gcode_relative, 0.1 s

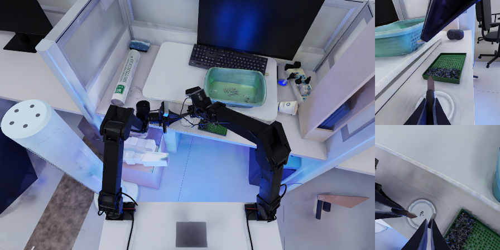R 433 -15 64, 61 24 -75, 35 -94 -1, 6. L 432 54 -4, 12 -99 -8, -99 -11 -9, 11. Camera -134 29 873, 51 -2 -86, 0 -100 2

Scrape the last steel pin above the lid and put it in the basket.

T1 G91 G1 X6.6 Y-9.2 Z9.5 A0.3 B-0.2 C-1.2 S0.0
T2 G91 G1 X5.7 Y2.9 Z3.3 A1.8 B0.5 C1.4 S0.0
